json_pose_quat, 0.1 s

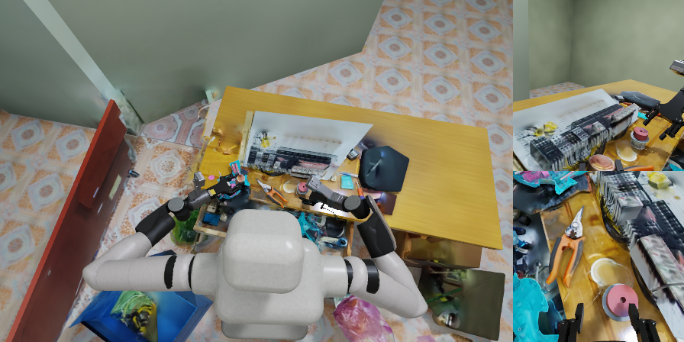R 339 -167 191, 42 55 -72, 84 -53 9, 55. L 370 118 255, 52 -84 -14, -83 -54 14, 38. Camera -24 19 1289, 39 2 -92, 2 -100 -2
{"right": {"position": [0.339, -0.167, 0.191], "rotation": [0.142, -0.802, -0.465, -0.347], "gripper": 0.055}, "left": {"position": [0.370, 0.118, 0.255], "rotation": [0.358, 0.683, -0.320, 0.550], "gripper": 0.038}}

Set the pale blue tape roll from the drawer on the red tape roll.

{"right": {"position": [0.320, -0.124, 0.202], "rotation": [0.132, -0.735, -0.595, -0.297]}, "left": {"rotation": [0.357, 0.684, -0.319, 0.550], "gripper": 0.019}}
